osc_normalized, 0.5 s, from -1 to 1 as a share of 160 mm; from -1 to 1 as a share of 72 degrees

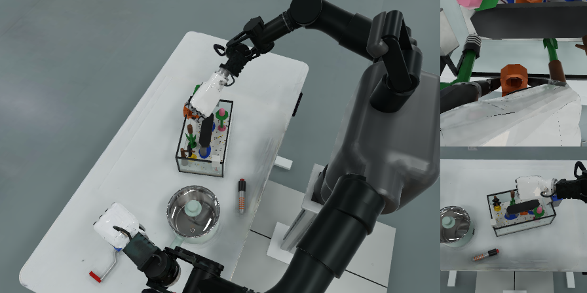R 493 -24 140, 46 9 -88, -27 96 -4, 31, tips -30 98 192, -31 163 205, -32 117 142, -51 122 141, -69 129 139. L 474 389 202, 26 -34 -90, 92 -19 34, 26, tips 12 100 199, 12 158 209, 20 115 147, 38 118 146, 56 125 146. Camera 148 525 1002, 21 -46 -86, -91 -41 0

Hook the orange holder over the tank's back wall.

[0.061, 0.018, -0.068, 0.033, 0.033, 0.001, 0.99, 0.000, 0.000, 0.000, 0.000, 0.000, 0.000, 0.000, 0.000, 0.000, 0.000, 0.000, 0.000, 0.000, 0.000, 0.000, 0.000, 0.000, 0.000, 0.000, 0.000, 0.000, 0.37, 0.000, 0.000, 0.000, 0.000, 0.000, 0.000, 0.000, 0.000, 0.000, 0.000, 0.000, 0.000, 0.000, 0.000, 0.000]
